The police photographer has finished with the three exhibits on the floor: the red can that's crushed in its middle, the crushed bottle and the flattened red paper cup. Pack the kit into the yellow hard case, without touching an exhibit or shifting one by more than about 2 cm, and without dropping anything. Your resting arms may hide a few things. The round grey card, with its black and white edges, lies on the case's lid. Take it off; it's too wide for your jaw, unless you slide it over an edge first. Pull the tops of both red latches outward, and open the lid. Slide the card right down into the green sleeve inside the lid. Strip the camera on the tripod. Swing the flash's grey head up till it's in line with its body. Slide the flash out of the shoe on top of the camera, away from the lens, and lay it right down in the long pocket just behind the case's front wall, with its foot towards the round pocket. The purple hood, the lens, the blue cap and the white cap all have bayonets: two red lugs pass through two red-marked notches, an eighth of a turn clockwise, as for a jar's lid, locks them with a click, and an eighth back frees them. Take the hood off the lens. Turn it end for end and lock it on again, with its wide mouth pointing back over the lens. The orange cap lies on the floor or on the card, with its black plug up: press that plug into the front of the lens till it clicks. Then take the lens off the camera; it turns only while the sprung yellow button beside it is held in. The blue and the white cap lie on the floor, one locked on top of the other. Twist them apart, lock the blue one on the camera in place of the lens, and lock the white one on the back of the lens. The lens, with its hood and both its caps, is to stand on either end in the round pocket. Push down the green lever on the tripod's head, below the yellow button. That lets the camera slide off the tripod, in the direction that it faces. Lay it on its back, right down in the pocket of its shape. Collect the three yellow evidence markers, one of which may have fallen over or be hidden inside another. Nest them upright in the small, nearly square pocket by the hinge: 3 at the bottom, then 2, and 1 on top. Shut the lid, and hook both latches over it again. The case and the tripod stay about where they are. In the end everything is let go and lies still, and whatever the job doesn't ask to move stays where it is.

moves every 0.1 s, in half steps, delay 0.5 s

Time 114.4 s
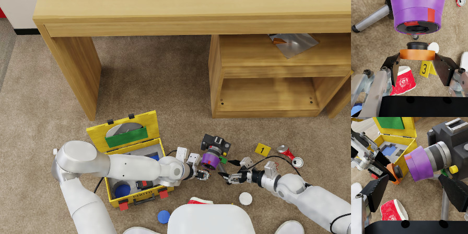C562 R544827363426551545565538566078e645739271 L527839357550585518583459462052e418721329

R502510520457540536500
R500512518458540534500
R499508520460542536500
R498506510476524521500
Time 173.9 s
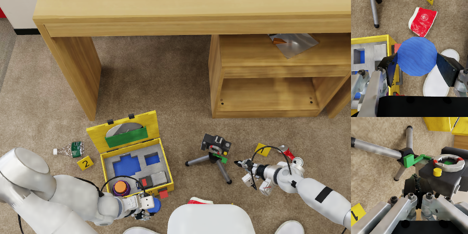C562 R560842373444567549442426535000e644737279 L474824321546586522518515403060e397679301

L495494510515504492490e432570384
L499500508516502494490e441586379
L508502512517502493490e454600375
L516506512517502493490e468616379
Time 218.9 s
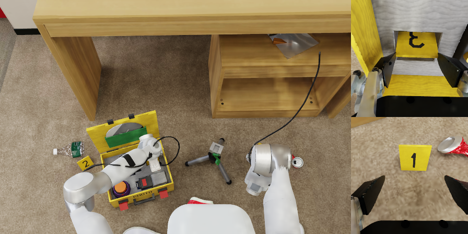C562 R601878394529572563591500458089e572735337 L463876391492596526404500471066e417759312

hold
L499456499
L497412500
L470408502503498500515
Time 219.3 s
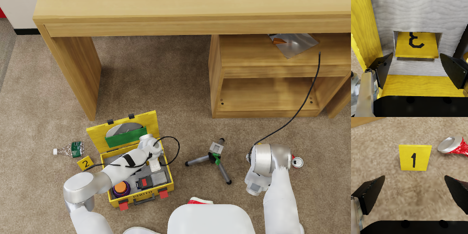C562 R601878394529572563591500458089e572735337 L463875390492596526404500471075e414757312

L445432495503496500515
L398466475501494501511
L377476473501492501500
L366484466501490501500
L372490461500492500500
L371492459500492500500
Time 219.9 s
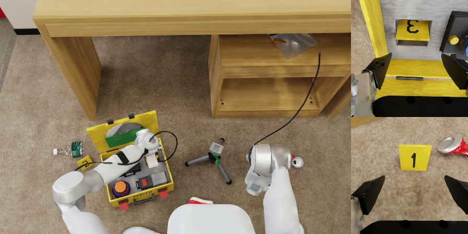C562 R601878394529572563591500458089e572735337 L455860389491596527405500469088e405751308

L366492463500490503500e450476432
L366498469500490503500e460480439
L368502475500490500500
L359510488501488501500
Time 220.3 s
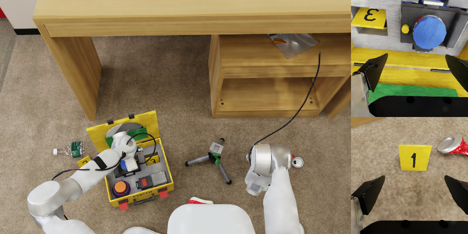C562 R601878394529572563591500458089e572735337 L432857384490596527407500464090e394746298

L358518500501486501500
L369532527501484501500
L376542550500484503500
L427528538500490503500
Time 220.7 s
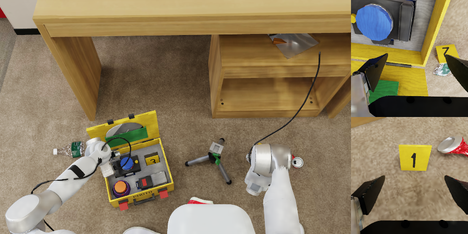C562 R601878394529572563591500458089e572735337 L403857378488596527409500458090e385741287

L465508512501494501500
L490502498
L496502498
L496502496
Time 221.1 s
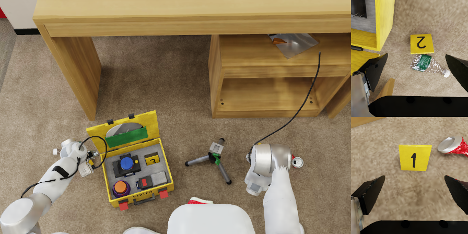C562 R601878394529572563591500458089e572735337 L383862383486595526413500451090e385741287

L496502496
L497502497
hold
hold
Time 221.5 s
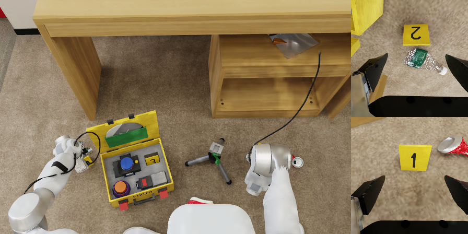C562 R601878394529572563591500458089e572735337 L379863385485595527414501449090e387743290

L489552515499492501500
L480606531500486500500
L483608523499490501500
L470576508497494503500
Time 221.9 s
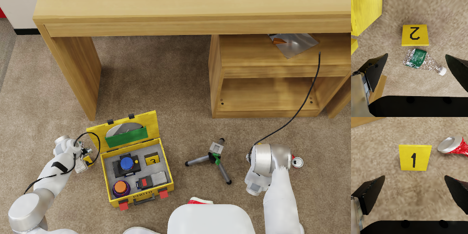C562 R601878394529572563591500458089e572735337 L379864384485595526414500449090e390745292

L473532505499496501460
L486510499500496503460
L494500500501498501463
L501500499500500500479
L503500500499500499479
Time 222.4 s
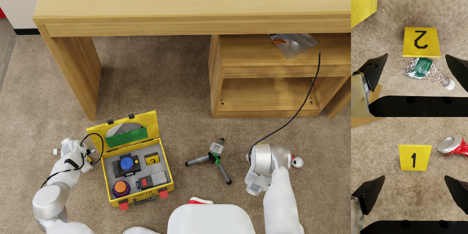C562 R601878394529572563591500458089e572735337 L377881390484595525417501444090e399753300

L503500500499500499479
hold
hold
L503470500
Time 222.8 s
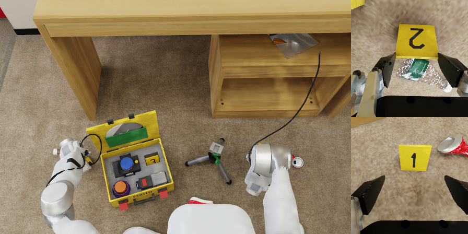C562 R601878394529572563591500458089e572735337 L374883390482595525418500443066e403756302

L503440500
L501450507
L506480510
L508500501
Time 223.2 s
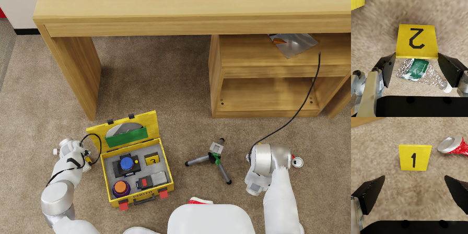C562 R601878394529572563591500458089e572735337 L374883390482595525418500443066e401755301

hold
hold
L496500498
L496500498
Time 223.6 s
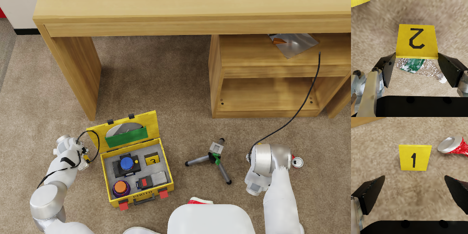C562 R601878394529572563591500458089e572735337 L375875390483595525418500443066e397751299

hold
hold
hold
L508458482501502501490
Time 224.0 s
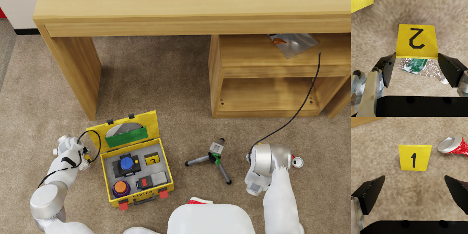C562 R601878394529572563591500458089e572735337 L375875390483595525418500443066e397751299

L518416466503504503490
L544390447503510503490
L576390438504514502490
L600402444504516502490
L605414453504516502490
L625432478503516500490
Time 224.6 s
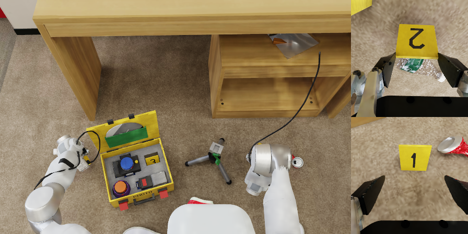C562 R601878394529572563591500458089e572735337 L374865383480595525418497443066e389744291

L628442497504516502490
L639462518503516500490
L641480527501516499490
L641494541500514497490
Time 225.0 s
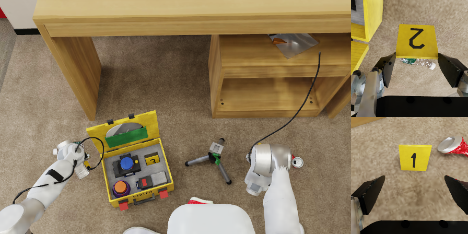C562 R601878394529572563591500458089e572735337 L390847372479594528413495450066e380735280

L636502545500512497490
L632510549500510497490
L626516549499510496490e564556569
L625518545498510494490e570554567
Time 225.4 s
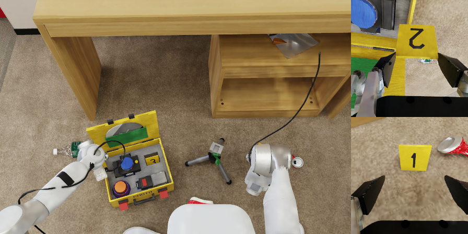C562 R601878394529572563591500458089e572735337 L412841374480593530409494458066e382736283

L628518542498508494490
L613524531498506494490
L601528523496506493490
L553556512
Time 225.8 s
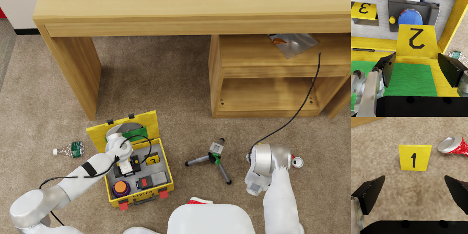C562 R601878394529572563591500458089e572735337 L438843383484594531406496465066e392744296

L524580506
L499560496
L498524494
L504498504
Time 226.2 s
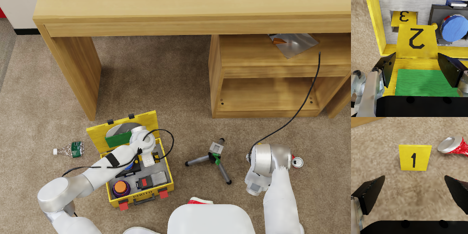C562 R601878394529572563591500458089e572735337 L461847389490595529404499470066e404753306

L505496506
L505496506
L505496506
L504498502
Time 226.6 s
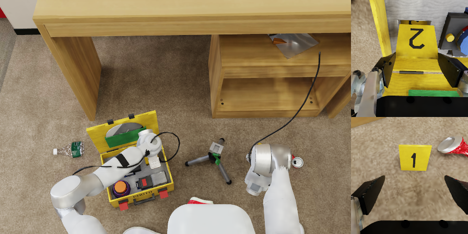C562 R601878394529572563591500458089e572735337 L463858389490595528404499471066e410757309

hold
hold
hold
L503506500
L503512500
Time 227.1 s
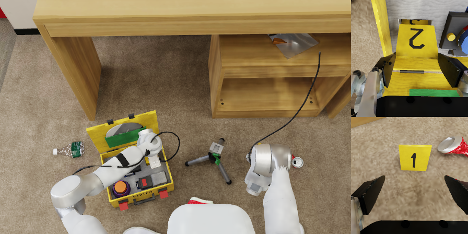C562 R601878394529572563591500458089e572735337 L464857390491595529404500471066e410757309

L500512500
L496514496
L496518496
L498522494
L498522494
L499520496
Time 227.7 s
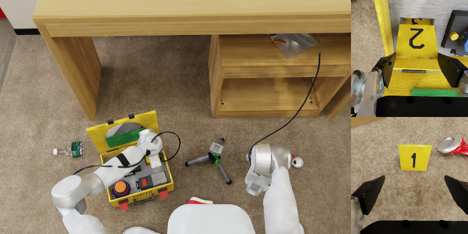C562 R601878394529572563591500458089e572735337 L464858391491595529404500471066e410757309

L499516496
L498518494
L496520496
L496518496
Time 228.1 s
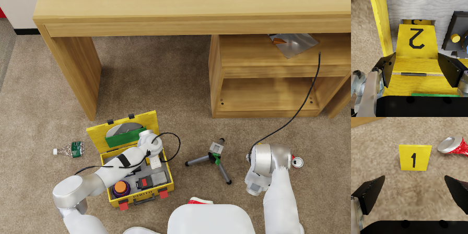C562 R601878394529572563591500458089e572735337 L464861391491595529404500471066e411758309

L496518496
L499518496
L498518494
L498518494
